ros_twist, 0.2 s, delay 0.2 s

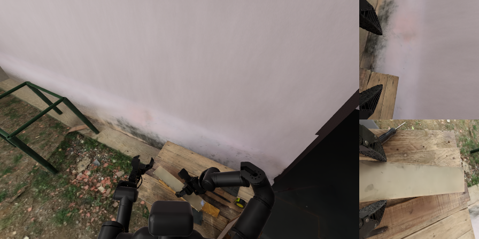R 384 -31 82, 24 44 -86, 81 -59 -8, 78. L 594 237 154, 95 -11 -28, -12 -99 -1, 95. Camera -63 -33 1232, 70 2 -71, 5 -100 2

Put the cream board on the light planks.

right_twist: {linear: {x: 0.134, y: -0.055, z: -0.001}, angular: {x: -0.01, y: -0.02, z: 0.04}}
right_gripper: {position: 0.037}
left_twist: {linear: {x: 0.000, y: 0.000, z: 0.000}, angular: {x: 0.00, y: 0.00, z: 0.00}}
left_gripper: {position: 0.095}
